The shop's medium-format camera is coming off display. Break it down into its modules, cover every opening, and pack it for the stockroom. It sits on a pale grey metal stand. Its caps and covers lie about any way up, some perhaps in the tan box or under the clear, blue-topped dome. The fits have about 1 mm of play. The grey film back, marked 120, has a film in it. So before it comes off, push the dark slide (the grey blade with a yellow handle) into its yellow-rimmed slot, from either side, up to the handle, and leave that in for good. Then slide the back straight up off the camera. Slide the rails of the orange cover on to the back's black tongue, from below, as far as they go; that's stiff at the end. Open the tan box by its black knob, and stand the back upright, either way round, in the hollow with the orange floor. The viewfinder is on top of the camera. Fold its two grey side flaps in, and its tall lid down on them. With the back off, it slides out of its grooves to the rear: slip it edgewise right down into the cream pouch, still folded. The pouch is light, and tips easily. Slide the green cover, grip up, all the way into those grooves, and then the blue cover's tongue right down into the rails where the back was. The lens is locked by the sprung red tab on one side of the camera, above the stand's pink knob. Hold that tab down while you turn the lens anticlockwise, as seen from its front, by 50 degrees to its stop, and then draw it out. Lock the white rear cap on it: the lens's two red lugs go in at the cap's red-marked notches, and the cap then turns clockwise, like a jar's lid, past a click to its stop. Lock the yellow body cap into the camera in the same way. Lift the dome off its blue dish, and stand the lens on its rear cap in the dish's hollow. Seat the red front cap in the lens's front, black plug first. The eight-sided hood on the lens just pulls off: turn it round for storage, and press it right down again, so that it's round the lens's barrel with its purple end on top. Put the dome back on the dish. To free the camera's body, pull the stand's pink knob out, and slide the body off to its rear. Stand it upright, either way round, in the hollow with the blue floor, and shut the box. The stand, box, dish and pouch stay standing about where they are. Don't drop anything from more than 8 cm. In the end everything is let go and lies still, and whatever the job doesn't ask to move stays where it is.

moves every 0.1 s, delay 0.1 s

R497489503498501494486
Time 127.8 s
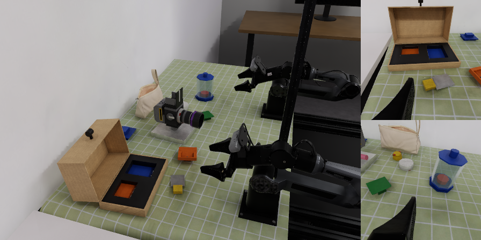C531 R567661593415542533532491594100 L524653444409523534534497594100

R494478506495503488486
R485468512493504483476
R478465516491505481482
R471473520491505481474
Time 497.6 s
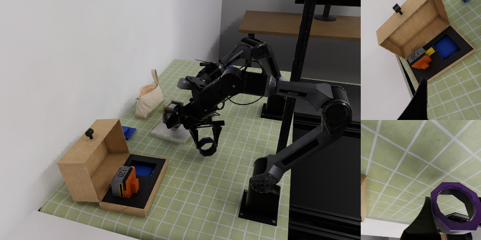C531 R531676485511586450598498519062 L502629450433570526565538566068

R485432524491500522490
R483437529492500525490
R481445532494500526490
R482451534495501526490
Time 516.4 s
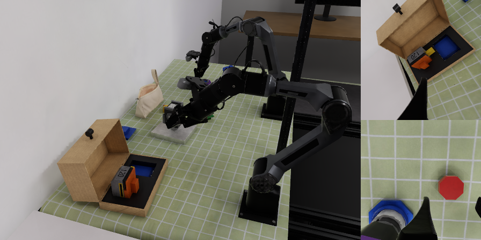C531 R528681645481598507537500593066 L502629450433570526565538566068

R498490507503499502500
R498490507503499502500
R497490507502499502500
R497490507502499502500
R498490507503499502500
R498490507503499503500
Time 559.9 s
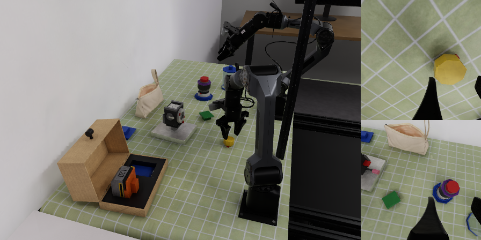C531 R546631596437575520523493597053 L554678511500600500583500555050

R495493503501501503500 L505496500505474494500
R495493503501501503500 L504496501506474494500
R495493504501501503500 L504496503506474495500
R495493504501501503500 L503495503506474495505
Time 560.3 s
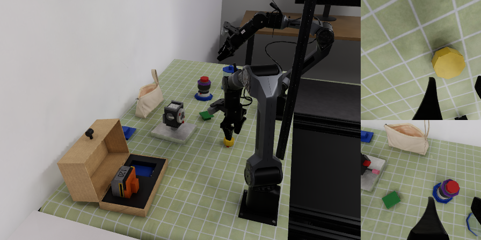C531 R546631596437575520523493597053 L555677510505600504565494576050

R495493503501501503500 L503495503506474494505
R495493503501501503500 L502495503505474494500
R495493503501501503500 L502495503505474494500
R495493503501501503500 L501495503505474494500
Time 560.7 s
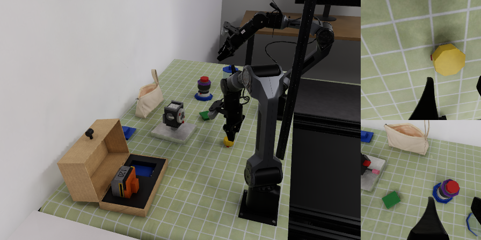C531 R546631596437575520523493597053 L555677510508599509545489589055

R495493503501501503500 L501495503505474494500
R495493504501501503500 L500495503504474493500
R495493504501501503500 L500495504504474493500
R495493503501501503500 L499495503504474493505
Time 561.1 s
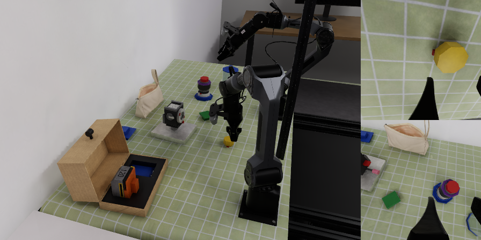C531 R546631596437575520523493597053 L554676510510598514519484597055

R495493503501501503500 L499495503504474493505
R495493503501501503500 L499495503504473493500
R495493503501501503500 L499495503503473493500
R495493503501501503500 L498494502503474493500
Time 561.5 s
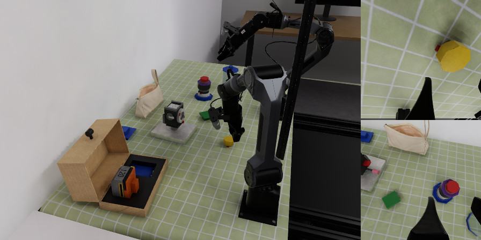C531 R546631596437575520523493597053 L553676510512597520487482597059

R495493504501501503500 L497494502503474493500
R495493504501501503500 L496495502503474493500
R495493503501501503500 L496495502503474492500
R495493503501501503500 L496495502503474492500
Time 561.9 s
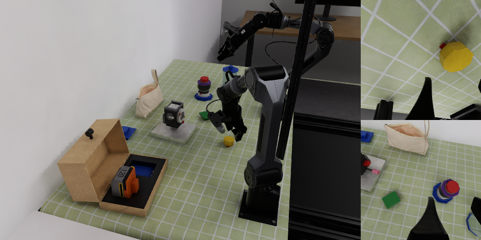C531 R546631596437575520523493597053 L552676509512596524463482591059

R495493503501501503500 L496495502503474492500
R495493503501501503500 L496495501503474492500
R495493504501501503500 L495495501503474492500
R495493504501501503500 L494495501503474492500
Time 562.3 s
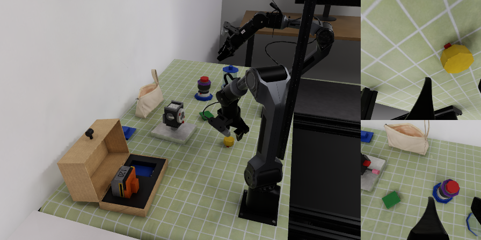C531 R546631596437575520523493597053 L550675508513595529436486575059

R495493503501501503500 L494496500502474492500
R495493503501501503500 L494496500502474492500
R495493503501501503500 L494496500502475491500
R495493503501501503500 L493496499503475491500
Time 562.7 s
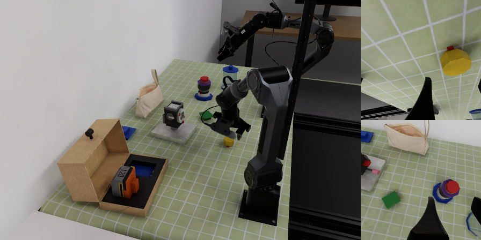C531 R546631596437575520523493597053 L548675507512594532417491555059

R495493503501501503500 L493496499503474491500
R495493504501501503500 L494496500502482494500
R495493504501501503500 L496496502502489497500
R495493503501501503500 L497496502502495499500
